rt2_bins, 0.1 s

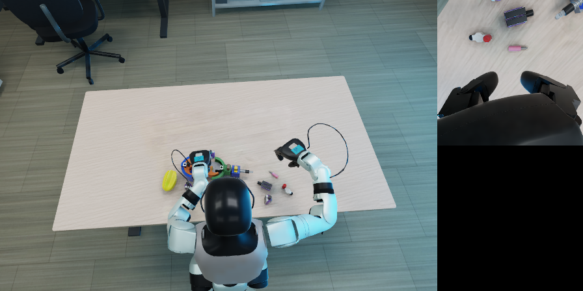R 299 -246 174, 0 1 -100, 70 72 0, 29, tips -11 63 126, -11 100 124, -47 42 56. L 332 75 85, -3 -20 -98, 99 -16 1, 13, tips 9 70 125, 10 91 128, 46 40 54. Camera -112 27 1105, 47 -1 -88, -5 -100 -2

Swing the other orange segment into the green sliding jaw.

0 128 128 128 128 128 128 164 128 128 128 128 128 128 128 128 128 128 128 127 128 128 128 255 128 128 128 128 128 128 128 128 128
